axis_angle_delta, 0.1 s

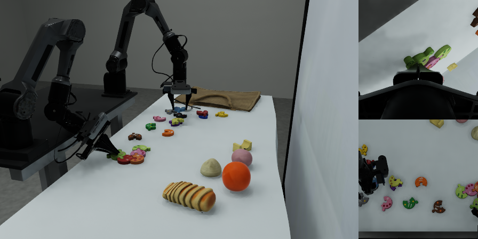R 185 -121 23, 76 22 -62, 21 81 55, 0. L 283 306 50, 0 1 -100, 97 25 0, 49. Camera 627 -930 459, -25 91 -34, 96 27 0

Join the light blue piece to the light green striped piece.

right position: -0.2 -0.1 -0.4; rotation: -0.43 0.88 -0.19 1.7
left position: -0.2 -6.0 0.7; rotation: -0.04 0.03 1.00 19.3; gripper: 0.6
